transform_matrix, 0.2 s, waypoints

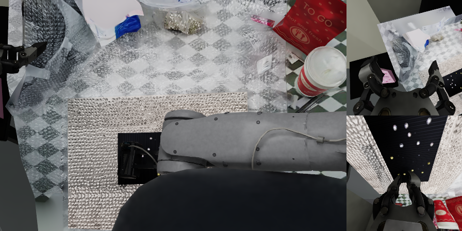R 272 28 41, -2 0 -100, 100 0 -2, 13. L 458 355 235, 80 -20 -57, -26 -97 -2, 121. Camera 169 37 1024, 20 2 -98, 10 -100 0
right matrix: -0.002 1.000 -0.021 0.272 1.000 0.002 -0.004 0.028 -0.004 -0.021 -1.000 0.041; gripper: 0.013
left matrix: 0.546 -0.258 0.797 0.458 -0.162 -0.966 -0.202 0.355 0.822 -0.019 -0.569 0.235; gripper: 0.121

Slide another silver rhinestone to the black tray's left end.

right matrix: 0.009 1.000 -0.023 0.270 1.000 -0.009 0.000 0.065 0.000 -0.023 -1.000 0.045; gripper: 0.014
